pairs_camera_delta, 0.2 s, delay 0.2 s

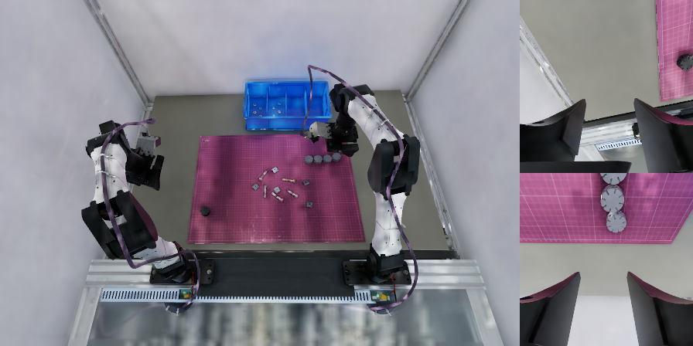R 306 -94 1001, 4 48 87, -1 -87 49, 61. L -364 32 927, 12 26 96, 96 21 -18, 62. Camera 957, -4 -48 -88

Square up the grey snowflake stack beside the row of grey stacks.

R: position x=-14 y=+14 z=+39 rotation rx=-0.5 ry=+0.0 rz=+0.1 grip=+1 | L: position x=+0 y=+0 z=+0 rotation rx=+0.1 ry=+0.0 rz=+0.0 grip=+1
